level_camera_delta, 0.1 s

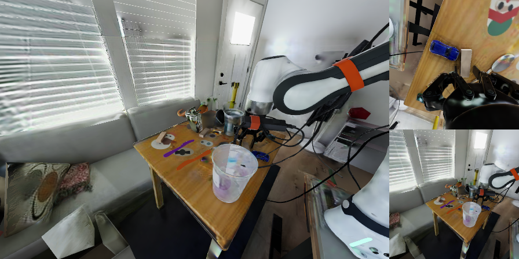R 238 355 434, 0 100 0, -97 0 22, 47. Camera 371, 1 54 84, 100 -1 0

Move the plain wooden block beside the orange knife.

R500500500500500500460
